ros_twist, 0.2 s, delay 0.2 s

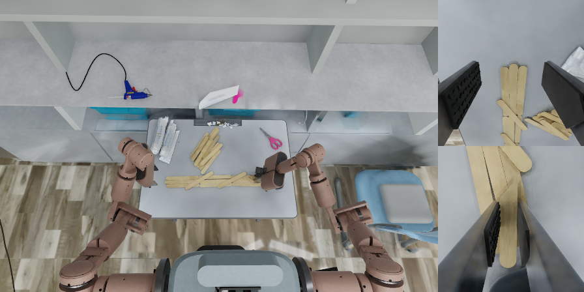R 450 -153 32, 9 37 -92, 97 -24 0, 15. L 435 301 103, 0 -10 -99, 100 3 0, 59. Camera 27 51 1311, 42 -2 -91, -1 -100 2

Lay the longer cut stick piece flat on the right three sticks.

right_twist: {linear: {x: 0.000, y: -0.004, z: -0.001}, angular: {x: -0.02, y: 0.02, z: 0.01}}
right_gripper: {position: 0.028}
left_twist: {linear: {x: 0.000, y: 0.000, z: 0.000}, angular: {x: 0.00, y: 0.00, z: 0.00}}
left_gripper: {position: 0.060}
